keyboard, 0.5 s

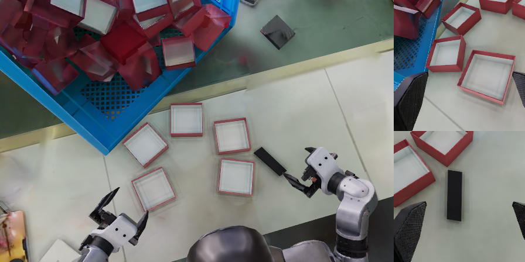R 245 867 162, -55 64 53, 70 1 71, 81. L -146 825 62, 40 48 78, 72 37 -59, 81. Camera 964, 0 96 27, 100 0 0

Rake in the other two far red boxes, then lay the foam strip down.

esc
